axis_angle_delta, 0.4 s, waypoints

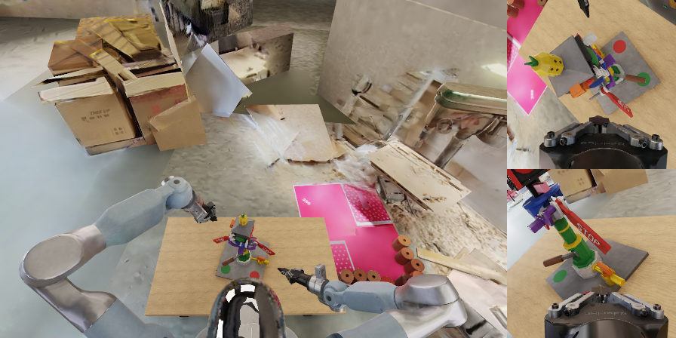R 395 -152 487, 53 66 -53, 51 -75 -42, 0. L 505 128 742, 22 -33 -92, -59 70 -40, 0. Camera -59 1 1676, 68 -3 -74, -1 -100 2

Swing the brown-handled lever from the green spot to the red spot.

right position: -0.1 0.1 0.0; rotation: 0.22 0.68 0.70 0.2
left position: -2.0 2.6 -6.4; rotation: -0.66 -0.39 -0.64 7.7
